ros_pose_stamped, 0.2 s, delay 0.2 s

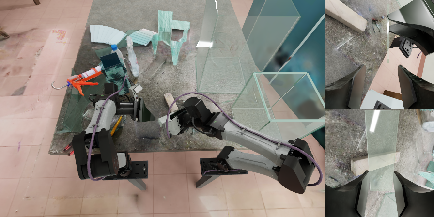R 210 -20 137, 40 64 -65, 68 26 68, 40. L 205 101 161, 17 -91 -38, -62 -40 68, 54. Camera -169 43 868, 50 0 -87, -4 -100 -2
right_pose: {position: {x: 0.2097, y: -0.0197, z: 0.1371}, orientation: {x: 0.441, y: 0.795, z: 0.416, w: 0.022}}
right_gripper: {position: 0.0396}
left_pose: {position: {x: 0.2045, y: 0.1005, z: 0.1605}, orientation: {x: 0.799, y: -0.230, z: 0.252, w: 0.495}}
left_gripper: {position: 0.0542}

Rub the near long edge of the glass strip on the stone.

right_pose: {position: {x: 0.2098, y: -0.0196, z: 0.1372}, orientation: {x: 0.441, y: 0.795, z: 0.417, w: 0.022}}
right_gripper: {position: 0.0242}
left_pose: {position: {x: 0.1987, y: 0.0941, z: 0.1646}, orientation: {x: 0.791, y: -0.229, z: 0.238, w: 0.514}}
left_gripper: {position: 0.0541}
